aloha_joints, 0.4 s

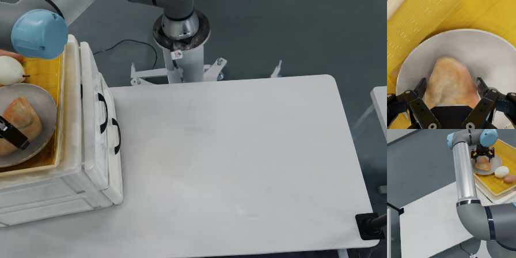R joints 100 -126 -40 -103 90 16, 742 1 344, -1 0 -100, -9 -100 1, 88. Camera 823 537 984, -39 -25 -89, -46 89 -4
[1.750, -2.193, -0.705, -1.799, 1.569, 0.278, 0.99]

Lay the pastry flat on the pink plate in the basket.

[1.746, -2.236, -0.573, -1.869, 1.571, 0.274, 1.00]
